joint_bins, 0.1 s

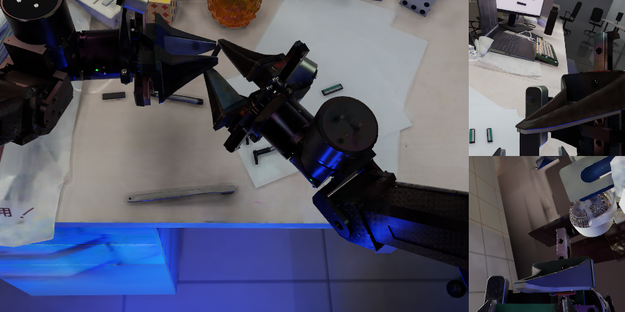R joints 37 92 38 61 -6 119, 360 -9 232, 73 68 10, -27 42 -86, 37. L joints -19 101 61 38 65 -11, 367 4 233, 10 -99 -3, -96 -10 25, 28. Camera -1 -1 697, 44 -5 -89, -1 -100 5

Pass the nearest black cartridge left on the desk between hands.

126 127 125 130 126 128 0 130 127 127 129 130 128 84
